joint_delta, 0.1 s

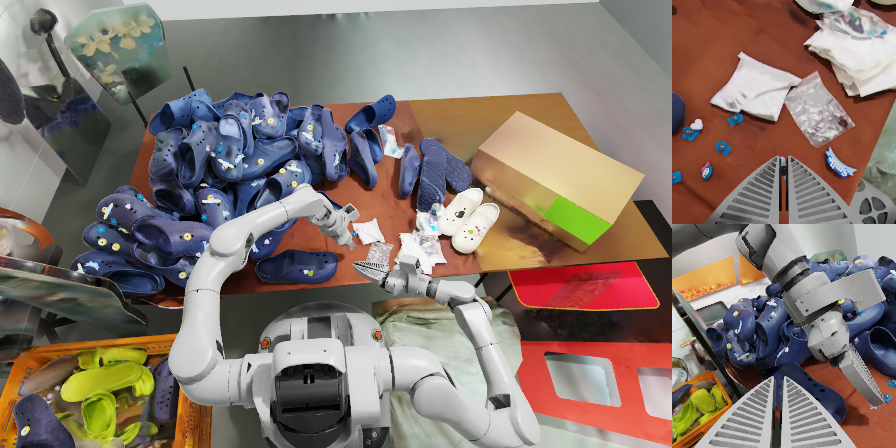R joints -113 -44 30 -128 54 -26 49, 385 -145 225, 48 85 -23, 79 -53 -31, 7. L joints -15 6 97 -63 -96 60 1, 547 -145 90, 12 -36 -93, -83 -55 10, 5. Camera -146 -40 1298, 55 -4 -84, -7 -100 -1

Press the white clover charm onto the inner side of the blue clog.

R523496475527477544529499 L498555476469465503497496
